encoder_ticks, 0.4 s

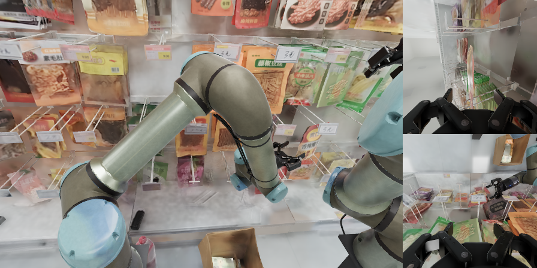R joints 44 -127 111 -95 -72 -42, 368 -432 831, 45 0 -89, -1 100 0, 88. L joints 25 -37 99 -78 93 -180, 449 -307 474, 37 -89 27, 92 38 1, 88. Camera -255 203 1042, 82 -10 -57, -8 -99 6
2553,606,3312,972,1234,1574,88,2334,1629,3179,1156,3104,2,88

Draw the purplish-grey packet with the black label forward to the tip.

2553,606,3312,972,1234,1574,88,2322,1624,3238,1096,3014,24,88
